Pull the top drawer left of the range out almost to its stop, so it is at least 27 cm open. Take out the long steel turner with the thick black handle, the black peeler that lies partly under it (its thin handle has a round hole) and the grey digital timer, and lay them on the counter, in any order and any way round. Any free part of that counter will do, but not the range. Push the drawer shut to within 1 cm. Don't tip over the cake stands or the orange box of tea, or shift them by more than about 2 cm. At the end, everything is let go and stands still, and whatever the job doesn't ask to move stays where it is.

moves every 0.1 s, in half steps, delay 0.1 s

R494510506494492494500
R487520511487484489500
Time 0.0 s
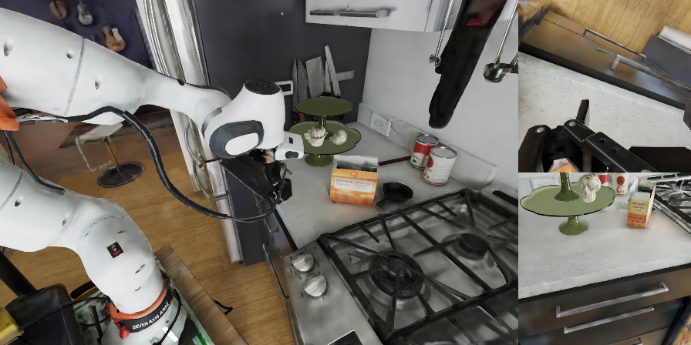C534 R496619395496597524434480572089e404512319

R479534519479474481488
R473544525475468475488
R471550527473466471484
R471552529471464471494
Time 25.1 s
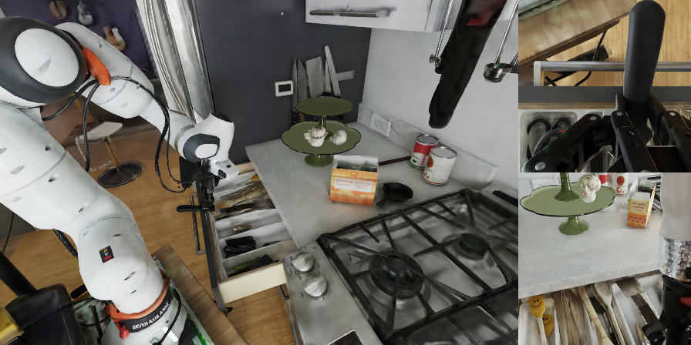C534 R434648419463593492472497596026e409511346

R438460459501494490490
R442460463501496490490
R460450470505484484490
R483442477507474476490
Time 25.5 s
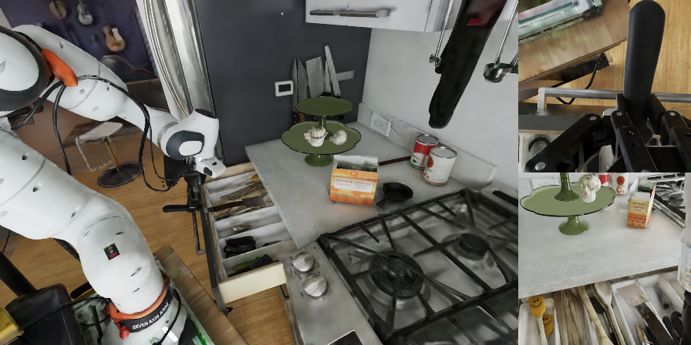C534 R424643416465593491466496594026e399512336

R507438486509466472490
R525438489510458469490
R552448497511454473490
R570456506509450478490
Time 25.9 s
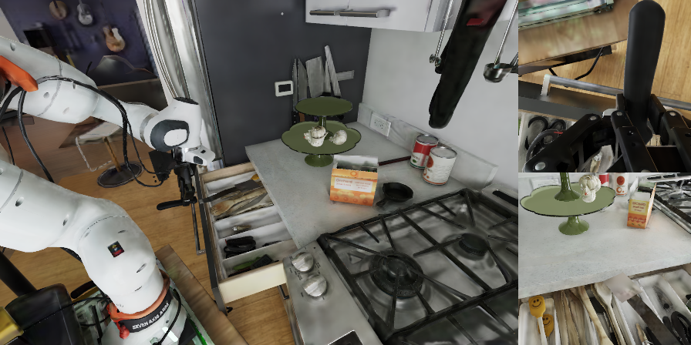C534 R424635416478597491449496586026e391514328

R587472514505452486490
R599484521504456492490
R595492523502464496490
R600502531502464498490
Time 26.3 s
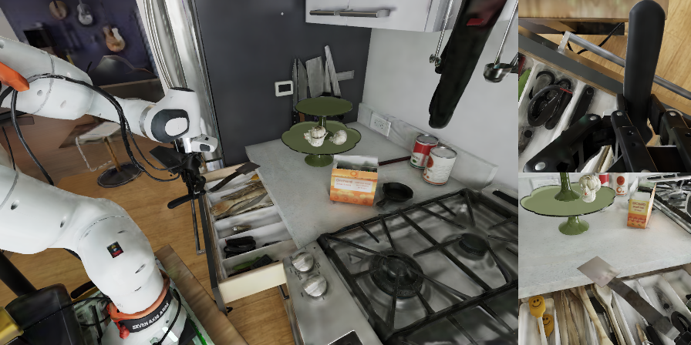C534 R433631417486599490432498573026e391514328

R602506537502462498490
R596508537504464498490
R598508539504464498490
R602508539504462498490
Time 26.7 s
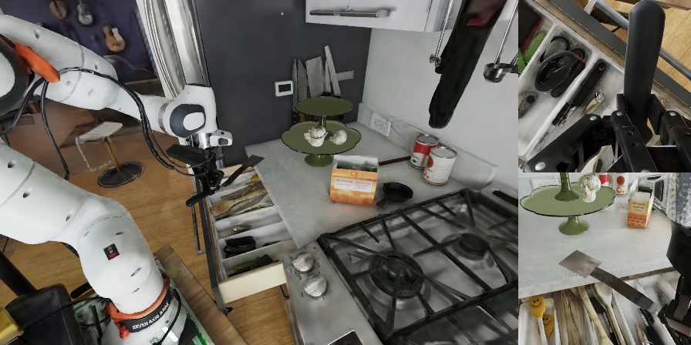C534 R447631421489599489419497558026e400512336

R594506535502464498490
R598506537502462498490
R602506541504462498490
R594506537504464496490
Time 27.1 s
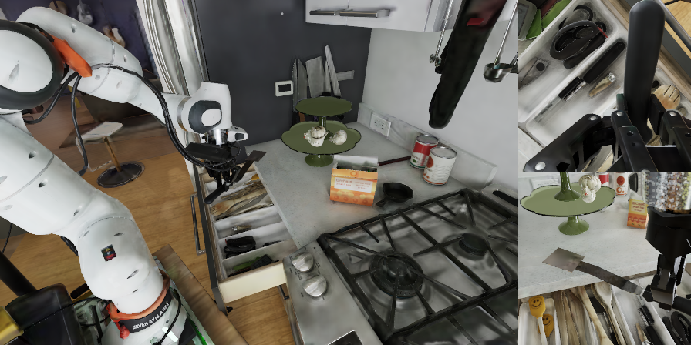C534 R460631425491599488409497542026e409510343

R598508539504464496490
R602508539504460496490
R594508537504464496490
R598508539504462496490
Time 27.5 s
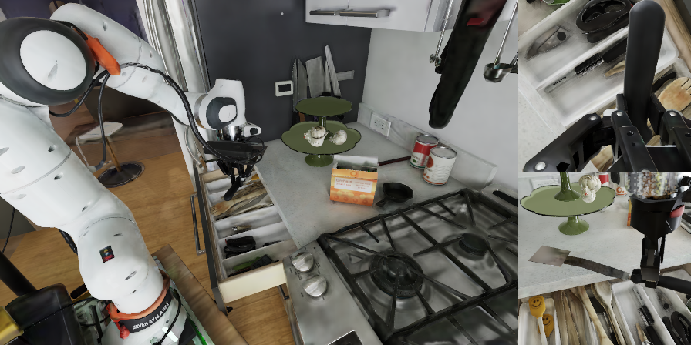C534 R472631430494599488403497525026e417511348

R602510539504462496490
R596508537504464496490
R600510539504462496490
R604510541504460496490
